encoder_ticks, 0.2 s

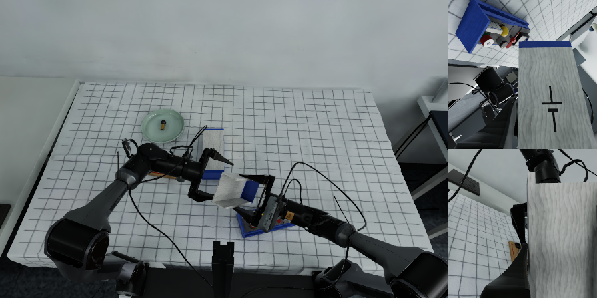R joints 36 70 -21 -42 -55 -6, 186 -10 245, 35 94 2, 76 -30 58, 82. L joints -16 79 -55 -69 67 -37, 226 36 230, -1 -89 -46, 76 -31 58, 99. Camera -133 21 928, 55 2 -83, 5 -100 1
2461,2839,1804,1570,1423,1980,82,1871,2950,1428,1266,2808,1632,99

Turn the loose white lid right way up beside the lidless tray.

2465,2835,1793,1575,1426,1982,70,1871,2950,1428,1266,2808,1632,100
